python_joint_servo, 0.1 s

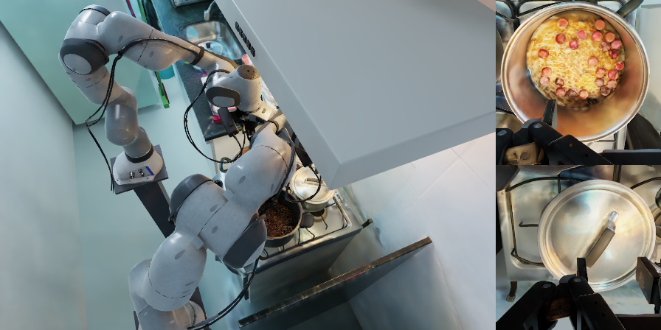R joints 9 25 20 -93 -10 117 33, 610 -54 282, 2 0 -100, 0 100 0, 45. L joints -9 -9 -15 -137 -4 128 -21, 429 149 273, -1 0 -100, 0 100 0, 88. Camera 172 -550 1223, 19 52 -83, 94 -35 -1
right.servo_j([0.155, 0.439, 0.356, -1.616, -0.171, 2.037, 0.575])
right.gripper.move(0.045)
left.servo_j([-0.163, -0.161, -0.269, -2.396, -0.061, 2.233, -0.374])
left.gripper.move(0.088)

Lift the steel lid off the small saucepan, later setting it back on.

right.servo_j([0.169, 0.463, 0.352, -1.581, -0.183, 2.020, 0.585])
